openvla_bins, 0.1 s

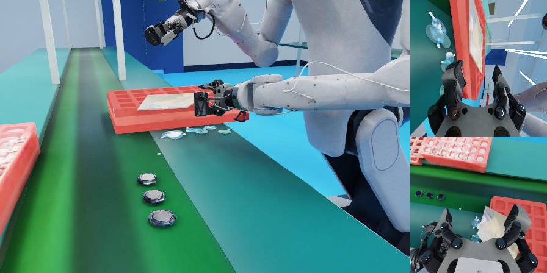R -157 -282 986, -73 66 -18, -48 -31 82, 121. L -7 -121 1033, -70 -4 71, -7 -99 -12, 59. Camera 366, 0 -94 -33

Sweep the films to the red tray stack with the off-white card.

128 128 128 128 128 128 255 127 129 129 128 128 128 126
